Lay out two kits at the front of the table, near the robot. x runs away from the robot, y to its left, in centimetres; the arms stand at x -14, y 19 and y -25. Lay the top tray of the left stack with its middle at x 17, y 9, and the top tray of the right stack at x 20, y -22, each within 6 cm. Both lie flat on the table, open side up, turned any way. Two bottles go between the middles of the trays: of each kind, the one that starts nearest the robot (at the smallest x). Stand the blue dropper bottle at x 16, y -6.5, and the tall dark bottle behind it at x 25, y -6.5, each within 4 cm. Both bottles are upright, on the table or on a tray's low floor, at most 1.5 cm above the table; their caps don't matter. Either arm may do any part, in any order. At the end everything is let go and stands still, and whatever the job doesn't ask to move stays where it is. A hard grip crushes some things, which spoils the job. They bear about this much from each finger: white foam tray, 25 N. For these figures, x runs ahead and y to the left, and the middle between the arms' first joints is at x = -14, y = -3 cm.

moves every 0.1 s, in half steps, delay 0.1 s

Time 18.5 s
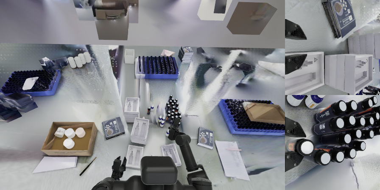C549 R591806413529575560590500457029e596758296 L470792340513557581599500484033e425725218

R500498500500500500472
R500498502500500500472
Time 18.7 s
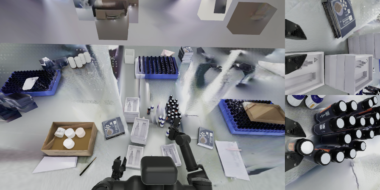C549 R590806413529575560590500457029e596757296 L470792340513557581599500484033e425725218

R496478497
R489458493
R471454481
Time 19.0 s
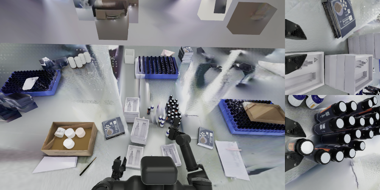C549 R590803412529575560590499457029e595758296 L470792340513557581599500484033e425725218

R456462469e500506486
R467482476e505504489
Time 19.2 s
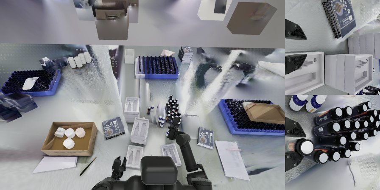C549 R586798409529575560590500456029e595758296 L470792340513557581599500484033e425725218

R489496491
hold
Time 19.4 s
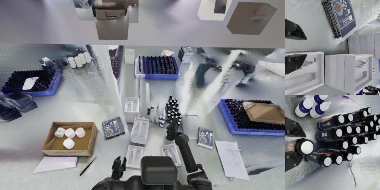C549 R584797408529575560590500457029e595758295 L470792340513557581599500484033e425725218

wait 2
R511490476500492500490
R524476455500482500490
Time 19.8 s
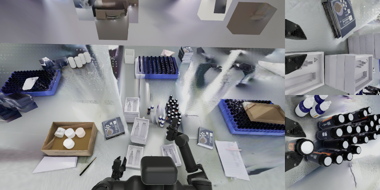C549 R584797407527575561592500460029e598758293 L470792340513557581599500484033e425725218

R522476433500474500490
R504482417500470500490
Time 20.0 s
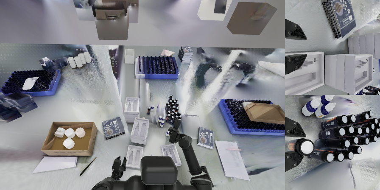C549 R586794400521575563595501468029e604758287 L470792340513557581599500484033e425725218

R458498421500470498490
R425508433500470498490
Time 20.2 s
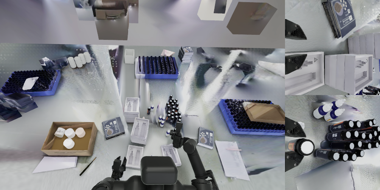C549 R584793392515574565598500478029e608757281 L470792340513557581599500484033e425725218

R387514454500468500490
R380514473500470500490
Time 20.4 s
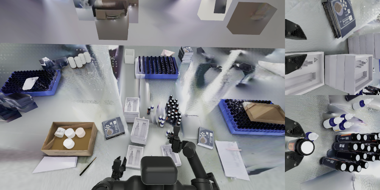C549 R573794387508574566599499490029e608758279 L470792340513557581599500484033e425725218

R366510477500472502490
R366504479500474502490
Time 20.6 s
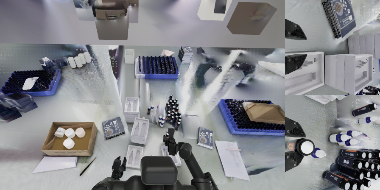C549 R560796385501575567600499499030e605759279 L470792340513557581599500484033e425725218

R377508455500474502490
R391510433500474500490
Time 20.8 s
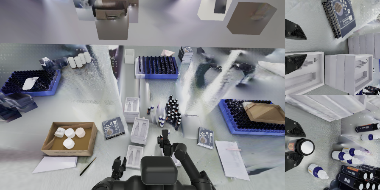C549 R551796382496575566600500506030e603760280 L470792340513557581599500484033e425725218

R416526428500480500490e483512462
R437536435500484502490e492510457
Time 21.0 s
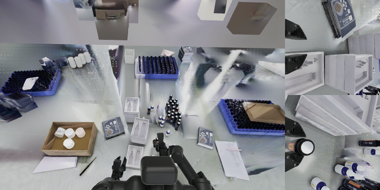C549 R539798375490574567599499516030e601762276 L470792340513557581599500484033e425725218

R464542456498490502490
R485540478
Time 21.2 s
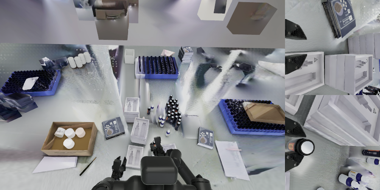C549 R536801371487574566598500519030e601762274 L470792340513557581599500484033e425725218

R499528494
R499518494
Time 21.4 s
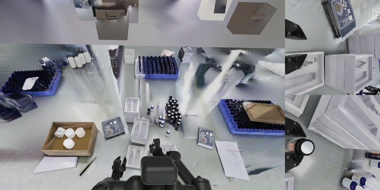C549 R535805369486574566598500520030e601762272 L470792340513557581599500484033e425725218

R500508498500500500526
R500504498498500500526
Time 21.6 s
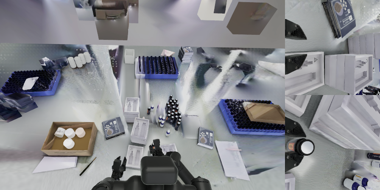C549 R535806369487574566598500520031e601762272 L470792340513557581599500484033e425725218

R500502500498500500524
R500502502500500500510
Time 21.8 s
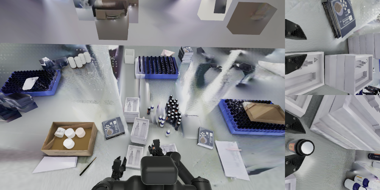C549 R535806368486575565598500520052e601762272 L470792340513557581599500484033e425725218

hold
hold
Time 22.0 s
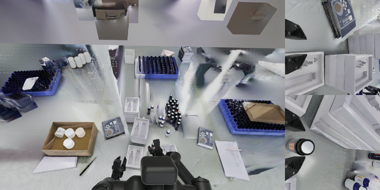C549 R535806369486575565598500520054e601762272 L470792340513557581599500484033e425725218

hold
hold
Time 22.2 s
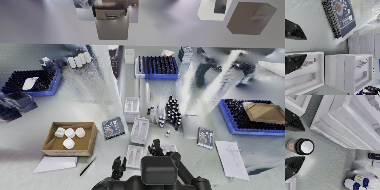C549 R535806369486575565598500520054e601762272 L470792340513557581599500484033e425725218

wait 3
R503484490
R505468479
R514444464
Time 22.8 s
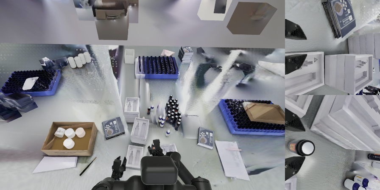C549 R534803367486575565598500521054e602762271 L470792340513557581599500484033e425725218

R523430455
R548428462
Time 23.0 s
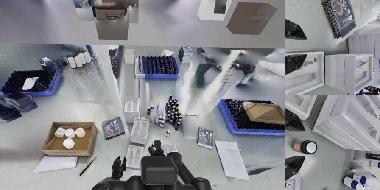C549 R536796362486575565598500521054e603761269 L470792340513557581599500484033e425725218

R571436471
R580448480
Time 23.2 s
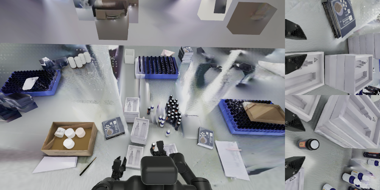C549 R540791359485575565598501521054e606760267 L470792340513557581599500484033e425725218

R571458485e539478475
R543478492e518490484
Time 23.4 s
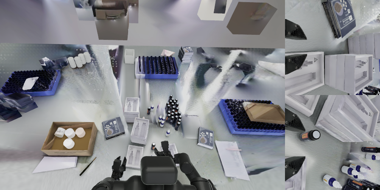C549 R547786357485575565598501521054e610758265 L470792340513557581599500484033e425725218

R520494499
R504502498
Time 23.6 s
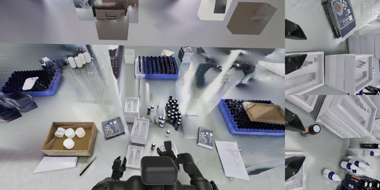C549 R550784357486574565598500520054e612757263 L470792340513557581599500484033e425725218

hold
hold
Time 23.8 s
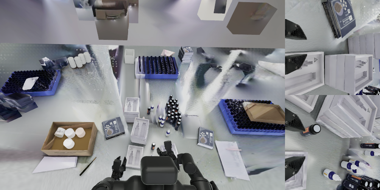C549 R550784357486574565598500520054e612757263 L470792340513557581599500484033e425725218

hold
hold
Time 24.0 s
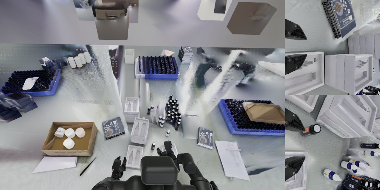C549 R550784356486575565598501520054e612757263 L470792340513557581599500484033e425725218

hold
hold
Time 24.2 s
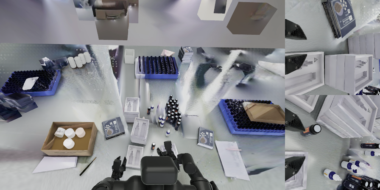C549 R550784356486575565598500520054e612757263 L470792340513557581599500484033e425725218

hold
hold
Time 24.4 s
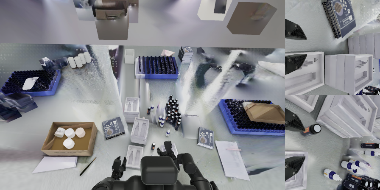C549 R550784356486575565598500520054e612757263 L470792340513557581599500484033e425725218

hold
hold
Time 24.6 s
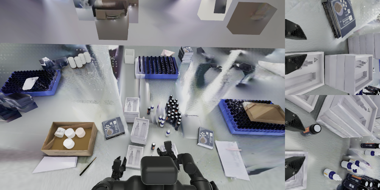C549 R551784356486575565598500520054e612757263 L470792340513557581599500484033e425725218

hold
hold
